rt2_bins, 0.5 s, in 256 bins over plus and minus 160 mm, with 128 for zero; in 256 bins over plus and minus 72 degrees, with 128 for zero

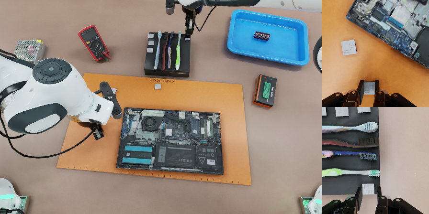R 647 -94 69, 0 0 -100, 100 -6 0, 29. L 234 230 17, 0 0 -100, -87 -50 0, 22. Camera -8 8 709, 43 1 -90, 2 -100 0

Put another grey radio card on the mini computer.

0 85 103 139 128 128 113 139 147 118 175 128 128 124 255
